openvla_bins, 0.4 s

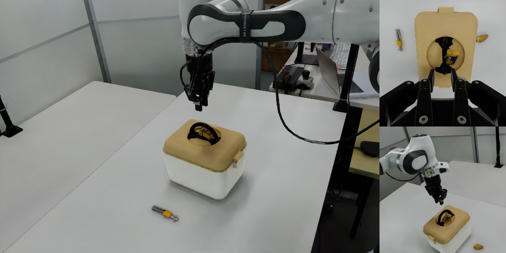R 36 -67 975, 7 84 54, 55 -49 68, 32. Camera 787, -7 -83 -55

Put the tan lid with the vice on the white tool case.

128 128 128 128 128 128 93
